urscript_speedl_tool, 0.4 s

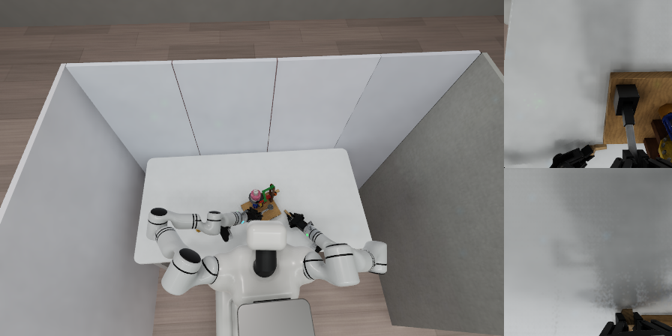R 213 1338 446, -50 53 69, -80 2 -60, 11. L 51 1255 419, 60 73 32, -46 -1 89, 9. Camera 1356, 1 88 48, 100 -1 0

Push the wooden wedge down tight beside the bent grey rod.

speedl(in_tool([0.000, 0.000, 0.000, 0.00, 0.00, 0.00]), a=5) # right
rq_move(255) # right
speedl(in_tool([0.019, 0.001, -0.023, 0.02, -0.37, 0.01]), a=5) # left
rq_move(255) # left
